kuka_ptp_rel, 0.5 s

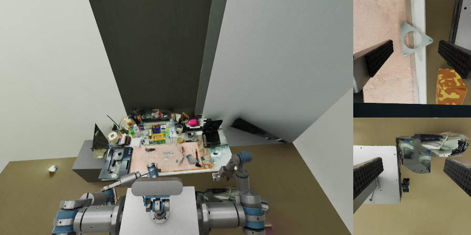R joints 118 -61 -85 -115 39 140 13, 288 -410 223, 2 1 -100, 0 -100 -1, 92. L joints -107 -93 159 -81 -2 85 22, 433 100 22, 24 -1 -97, -97 3 -24, 74. Camera -109 -45 1377, 67 -3 -74, -3 -100 2

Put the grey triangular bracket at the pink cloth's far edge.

L: PTP_REL {A1 3.16, A2 -4.79, A3 -5.28, A4 5.79, A5 5.19, A6 -1.68, A7 3.61}
L: GRIP(76.0)
